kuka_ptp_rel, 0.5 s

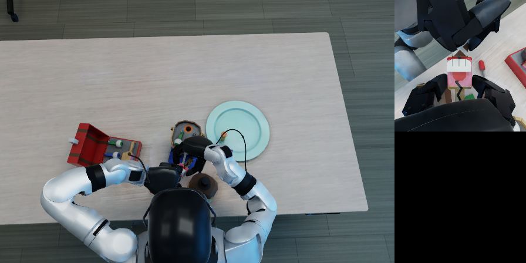R joints -43 -37 32 -16 -10 26 41, 234 5 159, -57 41 -71, 61 79 -2, 33, tips -10 62 131, -11 102 129, -47 40 57. L joints -96 72 -98 -29 56 -21 38, 192 36 179, 33 -23 -91, -59 -81 -1, 23, tips 3 68 123, 2 99 128, 45 46 56. Camera 28 -32 1064, 34 -1 -94, -1 -100 1

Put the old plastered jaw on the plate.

R: PTP_REL {A1 -0.15, A2 -0.07, A3 -0.52, A4 0.31, A5 0.02, A6 -0.36, A7 0.55}
R: GRIP(0.0)
L: PTP_REL {A1 -0.51, A2 -0.44, A3 -0.23, A4 0.26, A5 0.01, A6 -0.37, A7 -0.06}
L: GRIP(39.5)
L: SET_thumb({thumb_x 0.4, thumb_y -1.9, thumb_z 0.4})
L: SET_index({index_x 0.3, index_y 1.3, index_z 0.3})
